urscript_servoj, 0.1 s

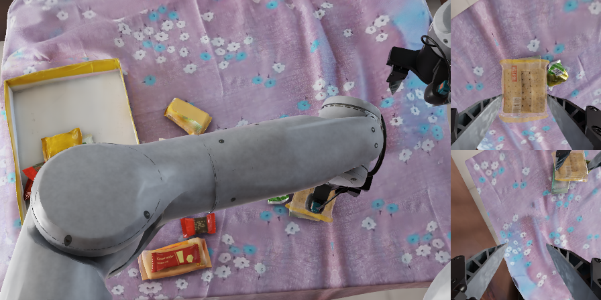R joints 54 -63 -121 -105 6 -32 4, 294 -444 157, 0 0 -100, 71 71 0, 65. L joints 11 -114 22 -69 29 -34 -56, 259 -262 63, 7 -15 -99, 71 70 -5, 69. Camera 100 2 825, 34 -17 -93, -44 -90 0
servoj([0.9469, -1.1007, -2.1059, -1.8270, 0.1089, -0.5556, 0.0766]) # right
rq_move(53) # right
servoj([0.1954, -1.9837, 0.3758, -1.1995, 0.5056, -0.5857, -0.9861]) # left
rq_move(42) # left

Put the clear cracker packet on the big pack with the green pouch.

servoj([0.1940, -1.9828, 0.3735, -1.2013, 0.5044, -0.5860, -0.9887]) # left
rq_move(0) # left
